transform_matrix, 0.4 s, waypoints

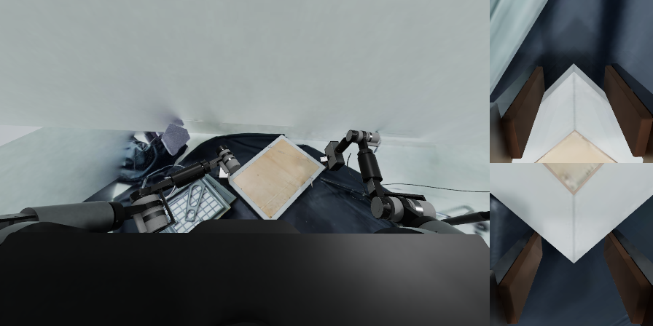R 630 -487 44, 0 0 -100, 100 -4 0, 36. L 543 102 42, -1 1 -100, 100 -3 -1, 34. Base. Camera 136 1 929, 51 0 -86, 0 -100 0
right matrix: 0.038 0.999 0.004 0.630 0.999 -0.038 -0.002 -0.487 -0.002 0.004 -1.000 0.044; gripper: 0.036
left matrix: 0.034 0.999 -0.006 0.543 0.999 -0.034 0.011 0.102 0.010 -0.007 -1.000 0.042; gripper: 0.034
base: 0.000 0.000 0.000

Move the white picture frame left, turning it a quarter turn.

right matrix: 0.038 0.999 0.004 0.630 0.999 -0.038 0.000 -0.485 0.000 0.004 -1.000 0.036; gripper: 0.031
left matrix: 0.032 0.999 -0.006 0.543 0.999 -0.032 0.011 0.100 0.010 -0.007 -1.000 0.033; gripper: 0.029
